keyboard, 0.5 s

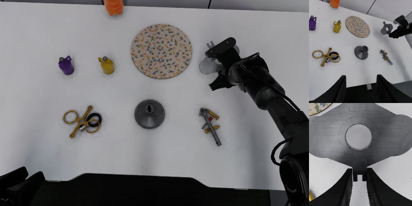R 213 778 343, 3 92 40, 86 -23 46, 18. L -236 566 39, 48 57 67, 86 -45 -23, 41. Camera 872, 0 95 31, 100 0 0

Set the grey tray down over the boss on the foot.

R> a77 r58 s51 i22 q24 j5 x18 L> d75 r10 w31 k31 q2 l22 x5
